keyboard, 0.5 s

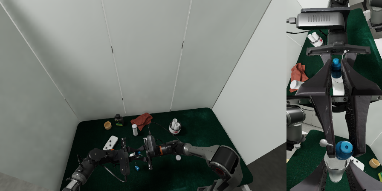R -64 750 273, -97 24 -9, -16 -31 94, 31. L -50 693 263, 82 48 32, 16 33 -93, 17. Camera 975, -2 71 70, 100 3 0

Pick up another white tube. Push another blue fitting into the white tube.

R> x31 L> w1 x17
